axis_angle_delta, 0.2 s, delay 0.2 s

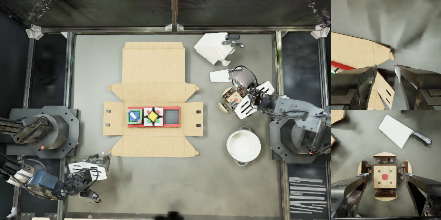R 136 -240 63, 29 26 -92, 66 -75 -1, 64. L -84 250 54, 37 -31 -87, -2 94 -35, 27. Camera 4 4 860, 10 3 -99, 2 -100 -3

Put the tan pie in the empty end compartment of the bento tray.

right position: -0.5 0.0 -1.5; rotation: -0.96 -0.23 -0.15 0.2; gripper: 6.5
left position: 0.0 0.0 0.0; rotation: 0.58 0.06 -0.81 0.1; gripper: 2.8
